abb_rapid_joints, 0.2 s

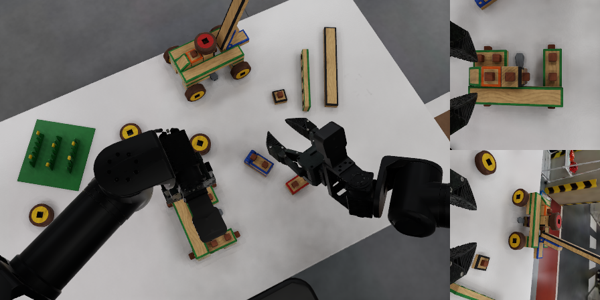R joints -26 -73 68 -118 -70 -5 -35, 481 -264 100, 85 15 -50, 18 -98 0, 47. L joints -74 15 -87 -79 -24 -26 -82, 436 -30 104, 4 1 -100, 1 100 1, 45. Camera 221 -8 1004, 28 -13 -95, -43 -90 0
T_ROB_R: MoveAbsJ [-26.3,-73.3,67.6,-117.7,-70.1,-5.2,-35.0], vmax, fine, tool0;
T_ROB_R: g_MoveTo 46.7;
T_ROB_L: MoveAbsJ [-74.5,15.2,-87.4,-78.6,-23.9,-26.1,-82.5], vmax, fine, tool0;
T_ROB_L: g_MoveTo 44.8;

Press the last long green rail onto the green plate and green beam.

T_ROB_R: g_MoveTo 47.3;
T_ROB_L: MoveAbsJ [-75.1,15.6,-86.9,-79.4,-23.4,-26.1,-83.0], vmax, fine, tool0;
T_ROB_L: g_MoveTo 45.9;
